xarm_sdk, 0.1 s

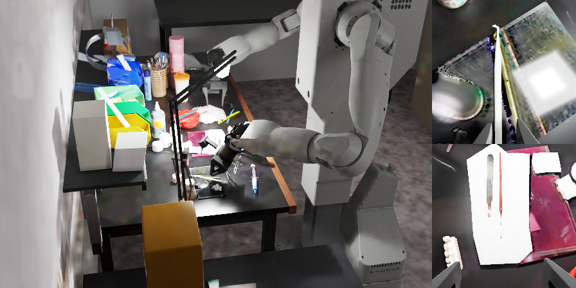R 423 -272 120, 13 73 -67, 98 -18 0, 59. L 499 118 39, 44 -26 -86, -51 -86 0, 17. Camera 785 1741 1131, -15 -85 -51, -98 18 0
right.set_servo_cartesian([422.6, -272.0, 119.9, -179.7, -48.0, 79.4])
right.set_gripper_position(559)
left.set_servo_cartesian([499.1, 118.3, 39.0, 179.8, -30.6, -30.4])
left.set_gripper_position(164)

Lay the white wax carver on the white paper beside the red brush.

right.set_servo_cartesian([422.3, -272.0, 120.1, -179.7, -48.0, 79.4])
right.set_gripper_position(569)
left.set_servo_cartesian([501.4, 120.7, 37.0, 180.4, -30.9, -30.4])
left.set_gripper_position(169)
